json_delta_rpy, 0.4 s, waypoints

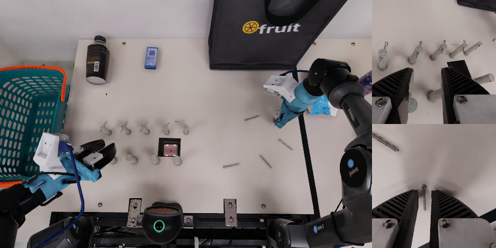R 333 -315 17, -8 6 -99, 77 -64 -10, 15. L 218 196 112, 63 -51 -58, -31 -86 41, 32. Camera 107 -24 691, 29 1 -96, 1 -100 -1

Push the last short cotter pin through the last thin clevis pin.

{"right": {"position": {"x": 0.9, "y": 3.3, "z": -7.3}, "rotation": {"roll": 0.5, "pitch": 0.3, "yaw": -0.1}, "grip": 0.17}, "left": {"position": {"x": -0.1, "y": -0.2, "z": 0.0}, "rotation": {"roll": 0.0, "pitch": 0.1, "yaw": 0.0}, "grip": 0.35}}
